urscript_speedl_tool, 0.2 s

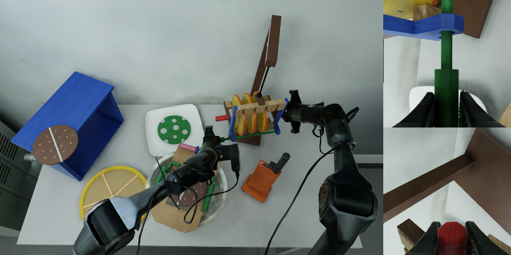R 299 756 523, -39 69 61, 10 70 -71, 17. L 66 774 407, 25 66 71, 11 71 -69, 16. Camera 944, -2 86 51, 100 2 0

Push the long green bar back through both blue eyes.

speedl(in_tool([0.000, 0.000, 0.000, 0.00, 0.00, 0.00]), a=5) # right
rq_move(255) # right
speedl(in_tool([0.024, -0.002, 0.010, 0.00, 0.00, 0.00]), a=5) # left
rq_move(255) # left
